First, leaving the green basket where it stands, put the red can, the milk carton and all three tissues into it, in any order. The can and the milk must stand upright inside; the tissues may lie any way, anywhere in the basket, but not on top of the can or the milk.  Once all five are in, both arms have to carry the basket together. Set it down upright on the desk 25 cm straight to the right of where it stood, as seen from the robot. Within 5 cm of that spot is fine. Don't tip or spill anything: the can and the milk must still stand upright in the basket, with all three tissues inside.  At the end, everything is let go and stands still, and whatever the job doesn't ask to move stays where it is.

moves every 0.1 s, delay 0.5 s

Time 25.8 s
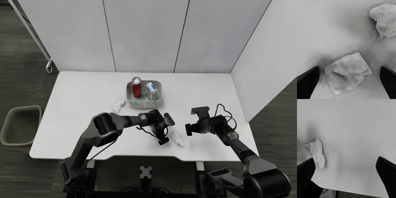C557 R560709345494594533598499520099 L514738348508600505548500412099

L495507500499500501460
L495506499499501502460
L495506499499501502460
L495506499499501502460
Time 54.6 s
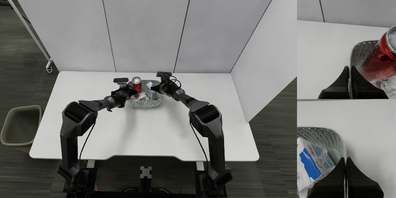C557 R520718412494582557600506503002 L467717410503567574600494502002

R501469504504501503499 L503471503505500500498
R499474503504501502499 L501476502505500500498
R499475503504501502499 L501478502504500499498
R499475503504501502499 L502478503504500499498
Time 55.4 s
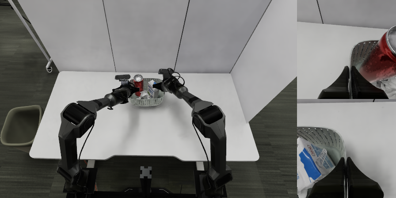C557 R523713412494584555600505503002 L470712410503570572600494502002

R499492501 L501494501
R499498500
hold
hold
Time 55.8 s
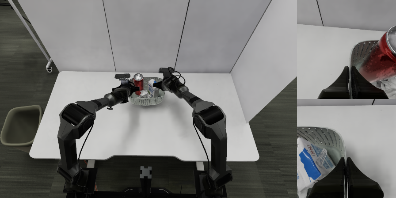C557 R523709412494583556600505503002 L470708410503568573600493502002

R510501499 L511501500
R520501499500502501499 L522500501500502500498
R532501498500503501499 L533500502
R538504497 L540503501499503499498
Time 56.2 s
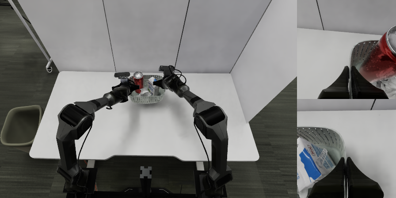C557 R523707413494582557600505503002 L470706411503567575600493502002

R541506496499502500499 L542504500498503499498
R541506496499502500499 L542505500498503499498
R540505497500502500499 L542504501499503500498
R541505498500502500499 L542503501
R541505497500502500499 L542503501499503500498
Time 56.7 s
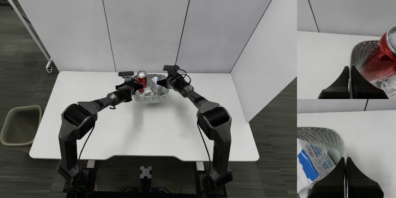C557 R529705412495581558600506501002 L477704411504565576600493500002

R540505496500502500499 L542503500498503500498
R540506496500502500499 L541503500498503500498
R540506497500502500499 L541503500498503500498
R540506497500502499499 L541503500498502499498
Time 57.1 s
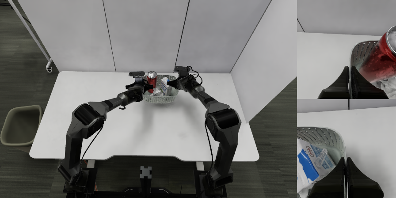C557 R543705411496582558600506498002 L491705411507565575600493497002

R540505497 L541503500499502499498
R538507497500502499499 L538505499499502499498
R535509497 L535506500
R530515498 L530512500498502500498
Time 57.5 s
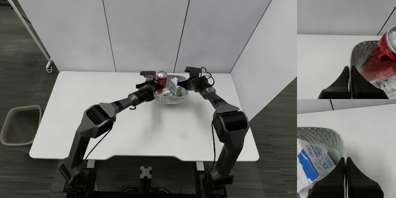C557 R557705409498582558600506494002 L505704412509565575600494494002

R526519498500501500499 L526516500
R518525499 L519522500499502500498
R513529500 L513526501
R507531501 L507529501
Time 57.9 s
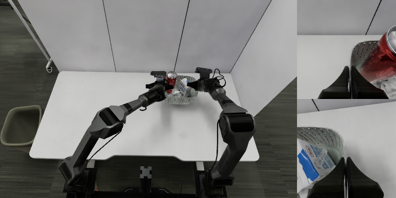C557 R570706408500582558599506492002 L518705412511565575599493491002

R505529502500500500499 L506529502
R503523502 L503523502499500499498
R501519501 L501520501
R501515501 L501515501
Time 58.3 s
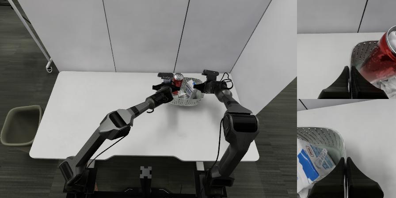C557 R578710406501582557599506490002 L526709411512566574599494490002

R500511501 L500511501
R500509501 L500509501
R500508501 L500508501
R500508501500500499521 L500508501499500499520
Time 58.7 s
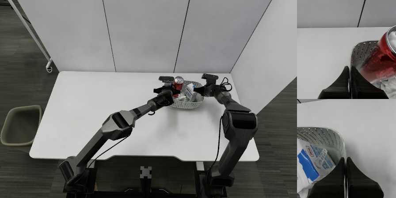C557 R579716406501582557599506490002 L527715411512566574599494490002

R500508501500500499521 L500508501499500500520
R500508499499499499514 L500508501499501500513
R500512494497497498500 L498508500
R500513493496497498500 L498509500
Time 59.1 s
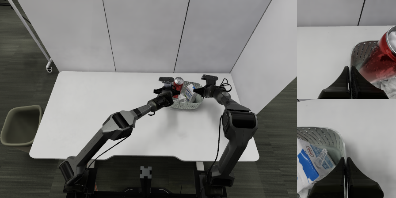C557 R579718406501582557599506490002 L527716411512567574599494490002

R500512493496498499500 L498509499
R499507493496499500500 L498504497
R500500494497500500500 L498499496
R500483490 L497485490
